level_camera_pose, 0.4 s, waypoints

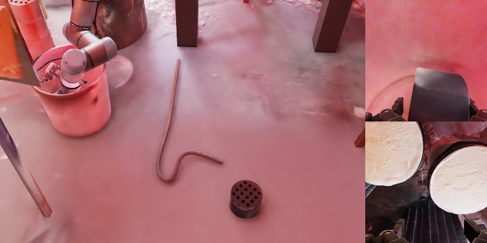R 709 46 1810, 5 89 46, -99 0 11, 88. L -460 1128 1081, -33 88 34, 43 -18 89, 88. Camera 1205, -2 76 64, 100 2 0
R677511702505589546401500511088 L385782520467588534543482589088

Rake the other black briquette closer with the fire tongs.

L386772518467588533543483589088
